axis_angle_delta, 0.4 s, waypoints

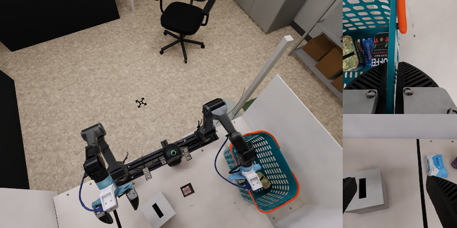R 210 -274 491, 78 4 -62, 4 -100 -1, 93. L 333 303 334, 44 4 -90, -9 -99 -9, 8. Camera 247 -72 1352, -38 18 -91, 43 90 0

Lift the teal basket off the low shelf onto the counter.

left position: 3.4 -14.5 2.1; rotation: 0.21 -0.38 -0.90 14.7; gripper: 0.0
